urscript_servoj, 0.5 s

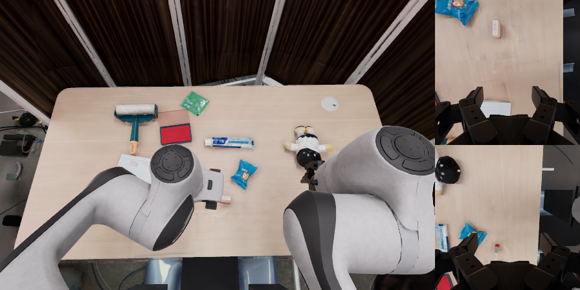R joints -1 -40 -1 -153 0 112 44, 333 -259 306, -1 0 -100, -100 1 1, 85. L joints -12 -16 -20 -150 -6 136 25, 363 36 199, 3 1 -100, -99 11 -2, 67. Camera 233 -38 891, 39 0 -92, 0 -100 0
servoj([-0.0162, -0.6901, -0.0139, -2.6650, -0.0077, 1.9617, 0.7728]) # right
rq_move(0) # right
servoj([-0.2064, -0.2745, -0.3422, -2.6169, -0.1014, 2.3748, 0.4308]) # left
rq_move(53) # left

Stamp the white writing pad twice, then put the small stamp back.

servoj([-0.2595, 0.1523, -0.4161, -2.4106, 0.1040, 2.5444, 0.1669]) # left
rq_move(62) # left
